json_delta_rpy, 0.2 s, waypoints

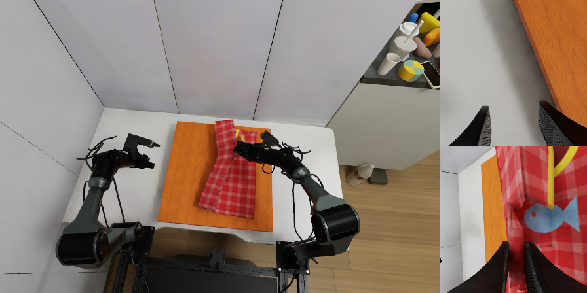R 340 -61 232, 39 69 -61, -5 -65 -76, 12. L 272 312 214, 46 -12 -88, -24 -97 0, 40. Camera -104 -17 1090, 47 3 -88, 10 -99 2

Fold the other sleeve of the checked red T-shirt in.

{"right": {"position": {"x": 2.9, "y": -25.8, "z": -25.4}, "rotation": {"roll": 8.6, "pitch": -2.0, "yaw": 1.1}, "grip": 0.00}, "left": {"position": {"x": 0.0, "y": 0.0, "z": 0.1}, "grip": 0.41}}
